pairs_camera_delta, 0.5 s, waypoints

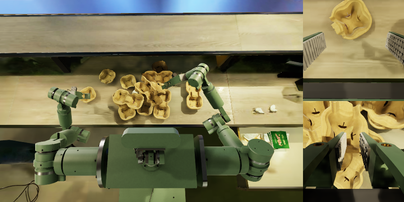R 90 -91 1230, -47 19 86, 84 -21 51, 21. L -434 -25 1194, 1 3 100, 100 0 -1, 85. Camera 1270, -1 -35 -94

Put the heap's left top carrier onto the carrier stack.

R: position x=-59 y=-2 z=-35 rotation rx=+3.9 ry=+3.7 rz=-10.1 grip=+2
